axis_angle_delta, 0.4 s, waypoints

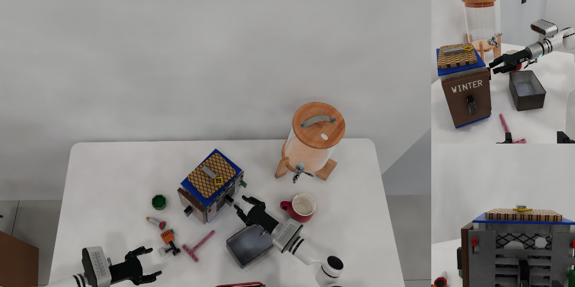R 418 -54 123, 71 68 -19, 70 -71 3, 33. L 241 222 203, 30 -78 -56, -93 -36 0, 62. Camera 55 46 1328, 44 -2 -90, -7 -100 -1

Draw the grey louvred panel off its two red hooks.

right position: 1.3 3.7 -0.7; rotation: 0.95 0.13 -0.27 1.7; gripper: 3.4
left position: 0.0 0.0 0.0
